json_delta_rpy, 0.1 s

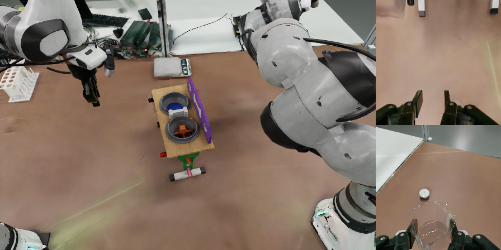R 613 -519 319, 22 -65 -73, -93 -37 5, 51. L 391 251 282, 1 2 -100, -99 -14 -1, 36. Camera -202 3 857, 62 -6 -79, -10 -99 0

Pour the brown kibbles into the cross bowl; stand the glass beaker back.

{"right": {"position": {"x": 5.8, "y": -7.9, "z": -8.2}, "rotation": {"roll": -0.6, "pitch": -0.3, "yaw": -0.3}, "grip": 0.13}}
